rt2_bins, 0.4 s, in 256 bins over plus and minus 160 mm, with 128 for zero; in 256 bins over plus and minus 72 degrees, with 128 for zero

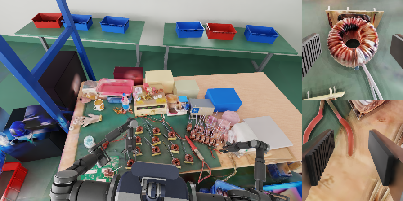R 499 -576 71, 27 24 -93, 67 -74 0, 39. L 331 188 54, -63 -6 -78, -9 100 0, 73. Camera -114 9 1329, 66 4 -75, 9 -100 3

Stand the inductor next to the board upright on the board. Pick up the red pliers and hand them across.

0 126 126 102 128 128 125 120 120 128 104 128 128 128 0
